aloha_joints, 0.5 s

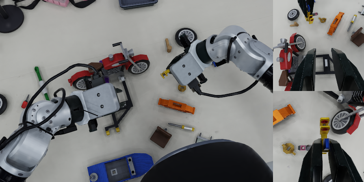R joints -54 -62 47 5 7 -6 60, 316 -105 87, 17 55 -82, 83 37 42, 8. L joints -46 68 -31 -30 -38 30 -46, 257 39 156, 18 -79 -59, -96 0 -28, 22. Camera 76 54 684, 33 -10 -94, -28 -96 0
[-0.807, 1.194, -0.543, -0.521, -0.670, 0.526, -0.805, 0.27, -0.945, -1.077, 0.816, 0.090, 0.118, -0.102, 1.051, 0.10]

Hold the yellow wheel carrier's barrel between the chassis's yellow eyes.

[-0.804, 1.191, -0.543, -0.519, -0.664, 0.527, -0.806, 0.28, -0.893, -1.093, 0.714, -0.338, 0.383, 0.395, 0.908, 0.00]
